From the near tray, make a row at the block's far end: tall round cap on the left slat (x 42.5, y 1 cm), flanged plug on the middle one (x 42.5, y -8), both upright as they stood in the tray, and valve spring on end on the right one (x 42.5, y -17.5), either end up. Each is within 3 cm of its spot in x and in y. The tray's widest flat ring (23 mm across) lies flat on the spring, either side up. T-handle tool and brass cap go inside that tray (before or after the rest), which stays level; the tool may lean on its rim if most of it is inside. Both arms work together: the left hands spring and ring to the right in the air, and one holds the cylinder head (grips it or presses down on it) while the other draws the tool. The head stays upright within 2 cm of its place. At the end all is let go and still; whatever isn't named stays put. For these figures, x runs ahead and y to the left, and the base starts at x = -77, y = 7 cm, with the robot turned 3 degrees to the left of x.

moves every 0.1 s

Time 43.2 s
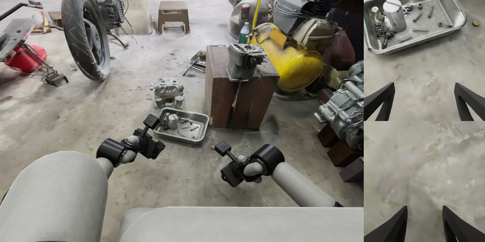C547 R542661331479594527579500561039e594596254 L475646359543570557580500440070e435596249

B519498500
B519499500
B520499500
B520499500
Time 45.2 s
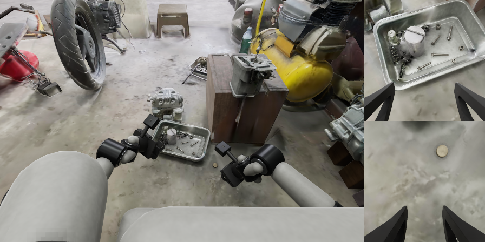C547 R543663327479594528580500560039e595599250 L476649356543570557580500440070e435599246

B520498500
B520498500
B520499500
B520499500
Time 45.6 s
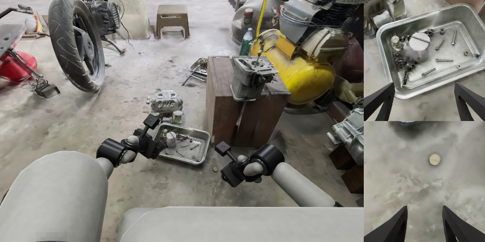C547 R537664331479594528580500560039e589599254 L471650360543570557580500439070e430600250

B520499500
B520498500
B519498500
B514498500
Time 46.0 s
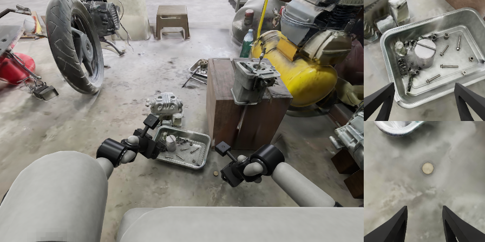C547 R539663330479594528580500560039e590599252 L472649359543570557579500439070e431599249

B509499500
B505499500
hold
hold
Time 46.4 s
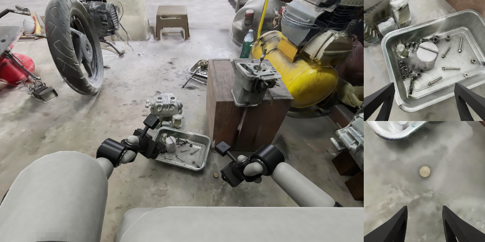C547 R542663329479594527579500561039e595599252 L476648357543570557580500440070e436599247

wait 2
R498503503499500499500 L502503503
R496507506498500498500 L504506505
R491515512496500497500 L510513511
R487519518495500496500 L512517518
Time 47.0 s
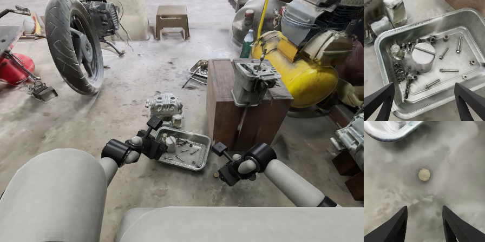C547 R541668331482596523579500561039e591599257 L479653358544570556579499439070e438599250

R486523520494500495500 L517520522
R486523520495500496500 L516520523
R488515513497500498500 L510513518
R492512507 L507512515
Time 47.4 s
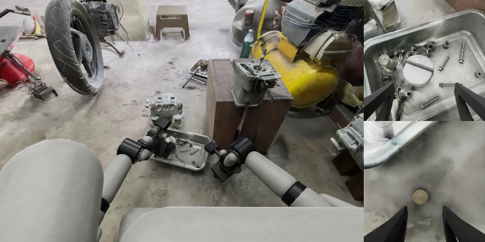C547 R538676336488598517580499560039e583600266 L485660364545570555579498439070e443601256

R494512505 L506513514
R496514502498499500500e495497510 L507515511
R496508501e497496509 L505509508
R496502503 L502507508
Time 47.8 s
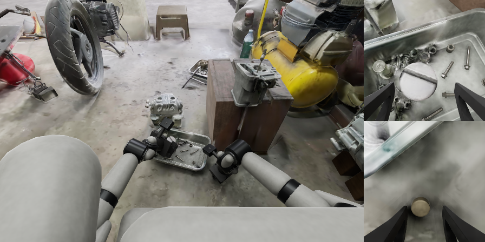C547 R538681337489598515579499561039e581599269 L488664368544570556579498439070e447602260

R496502503 L501507507
R497504499 L502508505
R497503499 L502507505
R497502500 L502507505
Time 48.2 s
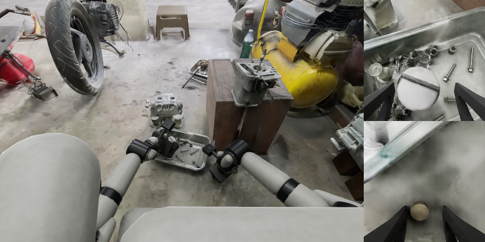C547 R537682338488598516580499561039e581599270 L489667370544570556579498439070e450603262

R497502499 L501507505
R497502499 L501506505
R498502499500500501470 L501504503500500501461
R498502499500500501470 L500502502500500501461
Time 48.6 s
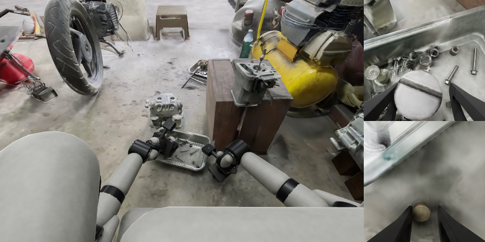C547 R536682338488598516579500561024e581599270 L489669371544570556579499439050e451603264

R499502499500500500482 L499501501500500501474
R500501499500500500492 L499501500500500500490
R500501500500500500492 L499501500500500500490
R501500500500500500492 L499501501500500501490
hold
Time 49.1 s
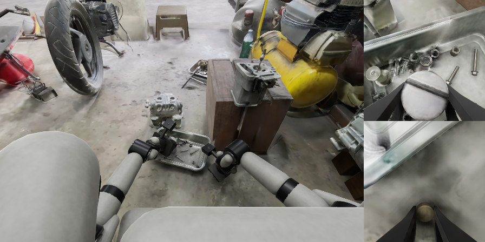C547 R536682338488598517579500561019e581599270 L489669371544570556579499439043e451602264

hold
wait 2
R500497500 L499498499
R499494501501498501490 L500495499
R498481501503496503490 L500482500501500499490
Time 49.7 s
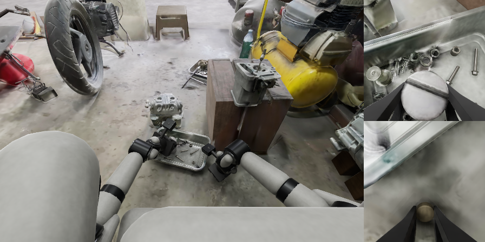C547 R537681338488598517579499562019e582599270 L489668371544571556579499439043e450602264

R498470500504494505490 L502469501
R493455501505493507490 L503453502
R491448501506492507490 L503444502
R479451501506491507490 L505438505503500499490
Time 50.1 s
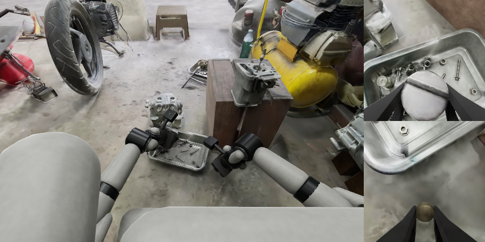C547 R535666339479595523573499568019e590596267 L492652370545570555579498438043e447601263

R470458499506491507490 L505436507503499499490
R461472496504492506490 L508444507503499499490
R458480497504493506490 L509451506503500499490
R460486499504494505490 L508458505
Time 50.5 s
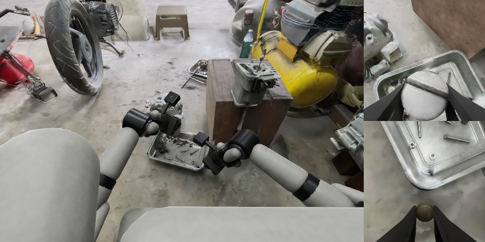C547 R522658337470592524566501575019e590595269 L494634371545569556579499439043e445599265

R472488502503496504490e493499509 L505469504
R472489503503496504490e492499510 L507467508
R469492502503496503490 L510464508
R462493500504495504490 L515454510503500498490
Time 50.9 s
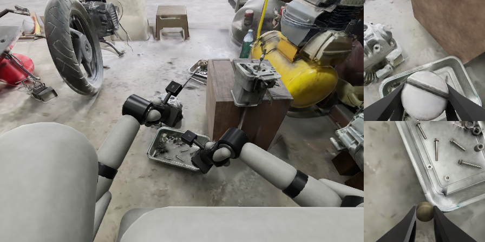C547 R510655337464590526561502579019e586595272 L496623373544570556580499439043e445597270

R472494500503497503490 L513464508504501498490
R483497503503498502490 L513469508503501498490
R484501502503498501490 L514469509
R480502502502497502490 L519460513
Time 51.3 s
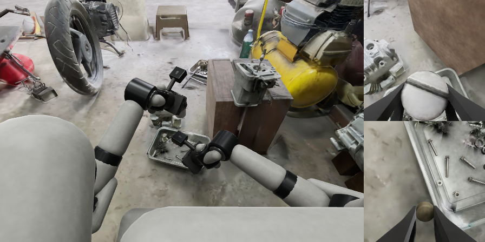C547 R503655337461588527558501581019e582596273 L501612377545568558579499439043e448595276

R483500499 L515469510
R491500502 L514471510
R495502502 L515472510
R495504501501500500490 L521463513502500499490
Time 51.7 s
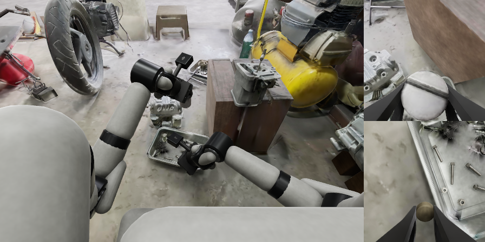C547 R500656337460587528557500582019e580597274 L505602381544568558580499440043e452591284

R495502500 L517468510503500498490
R496500499 L516471510
R498499499 L515471511e508482520
R498499499 L518463513502501499490e509478523
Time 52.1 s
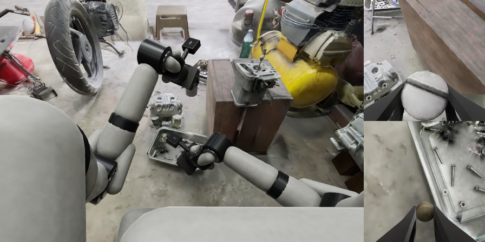C547 R499657338460587528557500582019e579597274 L510595385544568558580499441043e456587290

R498499500 L516467509503502499490
R498499500 L513475508
R498499500 L510482506
L510480506
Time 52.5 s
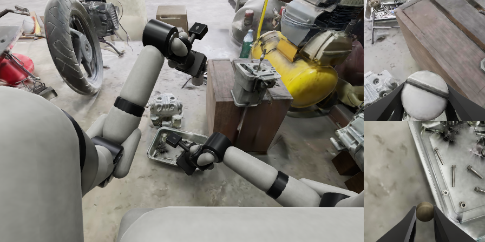C547 R498656338460587528557500582019e579597274 L515585389546567559579499439043e460581296

L509480505
L507483504502500499490
L505488503
L503492502e496492504
